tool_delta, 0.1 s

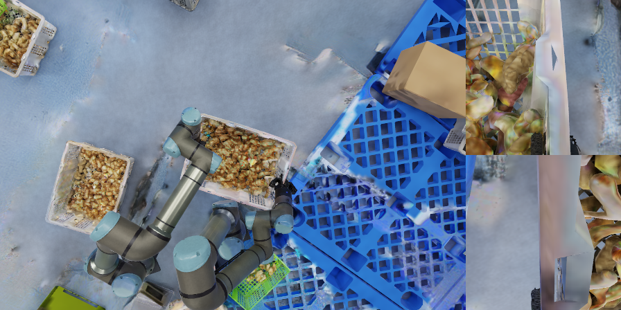R 261 1390 -293, 14 88 45, -94 -2 33, 16. L -177 1398 -145, -12 88 -47, -95 4 32, 17. Camera 1749, 1 99 -13, 100 -1 0

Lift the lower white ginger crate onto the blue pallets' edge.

R499494499501499500484 L499492499500500500484
